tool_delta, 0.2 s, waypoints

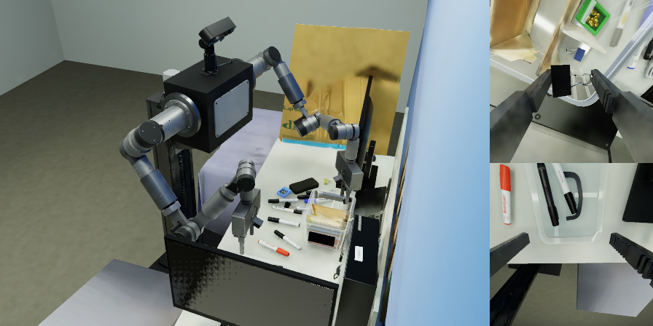R 7 1106 1143, 1 100 0, -34 0 -94, 91. L 395 1145 1430, 0 100 0, -19 0 98, 43. Base. Camera 1285, 0 56 83, 100 0 0

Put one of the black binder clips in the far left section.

R500500500500500500501 L501500512500500500457 B500500500
